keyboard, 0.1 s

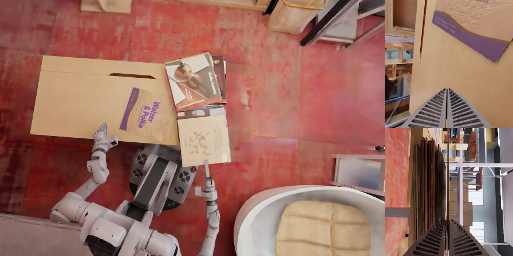R 85 1436 -55, -11 1 99, -1 -100 1, 4. L -569 1404 188, -18 64 75, 15 77 -62, 0. Camera 1520, 0 99 12, 100 0 0

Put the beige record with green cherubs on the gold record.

R> d1 r15 w1 x4
